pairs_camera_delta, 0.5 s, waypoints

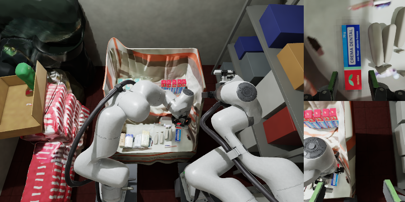R 326 -31 972, 0 0 100, 100 -2 0, 90. L 203 183 1346, -4 69 72, -99 -12 6, 52. Camera 1240, 1 -48 -88

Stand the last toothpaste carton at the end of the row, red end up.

R: position x=+0 y=+0 z=+0 rotation rx=+0.0 ry=+0.1 rz=-0.1 grip=+1 | L: position x=-1 y=+56 z=+54 rotation rx=-0.3 ry=-1.2 rz=-0.1 grip=+1
